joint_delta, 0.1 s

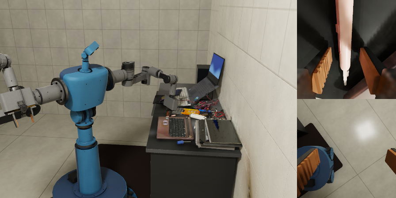R joints -102 0 112 -71 131 29, 263 -492 321, 38 -1 -93, -2 -100 0, 68. L joints -7 -7 -107 -98 87 -77, 302 568 17, -5 -14 -99, 92 -38 0, 29. Base. Head 35 52. Camera 1411 -944 834, -62 71 -34, 75 66 0

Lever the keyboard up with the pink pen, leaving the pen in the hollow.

L504501501501496500471 B500500500
